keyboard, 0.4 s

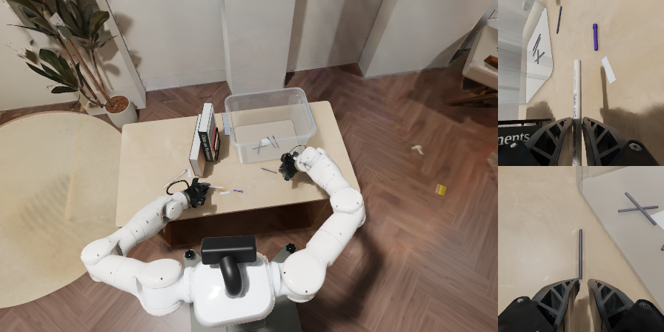R 148 1295 680, -48 83 27, 35 -9 93, 16. L -204 1297 587, 53 59 61, -12 77 -63, 9. Camera 1360, 0 88 47, 100 0 0

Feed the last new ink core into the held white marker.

R> a1 f8 x1 L> x9
